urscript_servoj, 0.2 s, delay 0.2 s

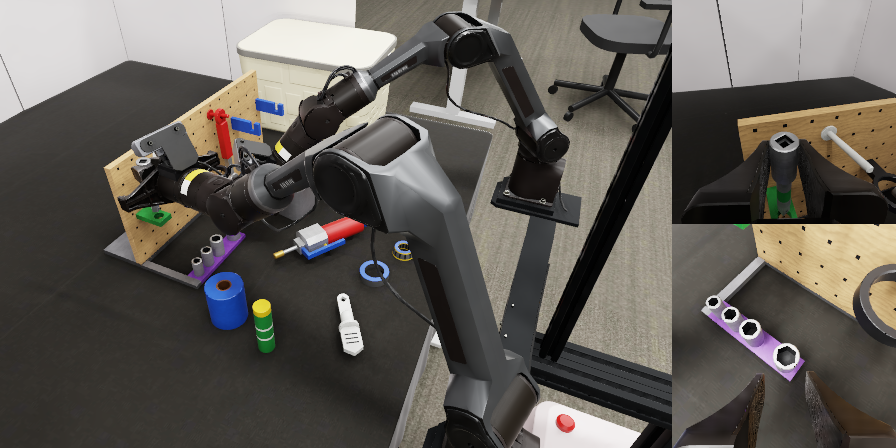R joints 36 129 -92 0 21 -2, 472 10 70, 50 36 -79, 57 -82 -1, 33. L joints -16 119 -73 0 -31 0, 567 126 207, 94 -30 -17, -30 -95 0, 22. Camera 50 620 639, 29 -71 -64, -93 -38 1
servoj([0.6209, 2.2518, -1.6070, 0.0030, 0.3647, -0.0285]) # right
rq_move(171) # right
servoj([-0.2766, 2.0749, -1.2770, -0.0024, -0.5465, -0.0001]) # left
rq_move(199) # left

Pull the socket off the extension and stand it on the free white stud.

servoj([0.6206, 2.2389, -1.5993, 0.0002, 0.3664, -0.0249]) # right
servoj([-0.2766, 2.0751, -1.2759, -0.0036, -0.5465, 0.0000]) # left
rq_move(255) # left
